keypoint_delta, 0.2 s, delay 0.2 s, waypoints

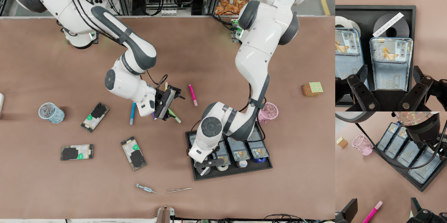R 40 855 324, 70 72 -2, -45 41 -80, 85. L 150 1008 143, 2 99 -10, -99 1 -16, 84. Camera 1063, -1 94 34, 100 1 0

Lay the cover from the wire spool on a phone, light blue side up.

R500500500500500500500500500 L501506498498498496499500495
